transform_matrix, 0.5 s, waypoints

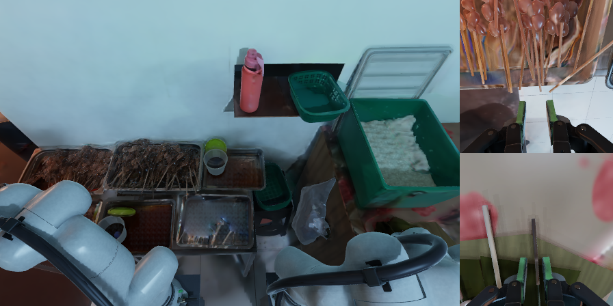R 28 -677 244, -2 -1 -100, -26 97 0, 23. L 242 783 167, -16 -1 -99, 0 -100 1, 29. Camera -89 -6 1277, 56 -1 -83, -2 -100 0
right matrix: -0.965 -0.262 -0.020 0.028 -0.262 0.965 -0.006 -0.677 0.021 0.000 -1.000 0.244; gripper: 0.023
left matrix: 0.987 0.000 -0.158 0.242 -0.001 -1.000 -0.007 0.783 -0.158 0.007 -0.987 0.167; gripper: 0.029

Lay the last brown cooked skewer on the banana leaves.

right matrix: -0.965 -0.262 -0.019 0.029 -0.262 0.965 -0.006 -0.676 0.020 -0.001 -1.000 0.313; gripper: 0.030
left matrix: 0.987 0.000 -0.158 0.242 -0.001 -1.000 -0.007 0.782 -0.158 0.007 -0.987 0.167; gripper: 0.028
